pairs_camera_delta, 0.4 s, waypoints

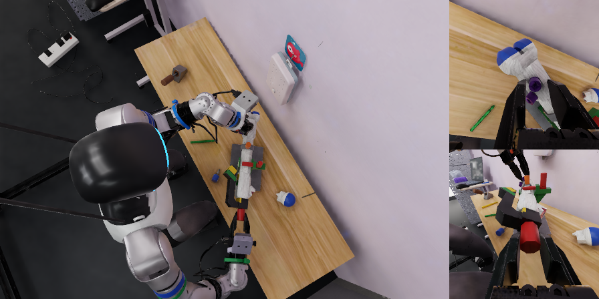R 47 194 946, 8 -91 41, 99 11 4, 22. L 68 -75 989, 45 8 89, 71 57 -41, 28. Camera 1067, 0 -27 -96

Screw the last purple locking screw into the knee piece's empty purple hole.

R: position x=+0 y=+0 z=+0 rotation rx=+0.3 ry=+0.3 rz=-0.3 grip=-22 | L: position x=+0 y=+1 z=+2 rotation rx=-0.1 ry=+0.0 rz=+0.2 grip=-12
